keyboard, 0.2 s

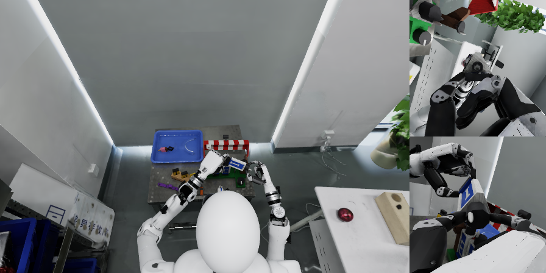R 210 897 522, -89 -20 42, 45 -24 86, 28, tips -5 110 212, -5 156 204, -15 117 145, -33 120 143, -51 125 142. L 106 869 542, 93 36 11, 30 -88 37, 35, tips 86 97 177, 88 162 182, 74 120 126, 90 121 117, 107 125 111. Camera 1117, 0 78 63, 100 0 0

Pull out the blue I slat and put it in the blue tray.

R> r1 x28 L> a25 r5 w10 q1 x35
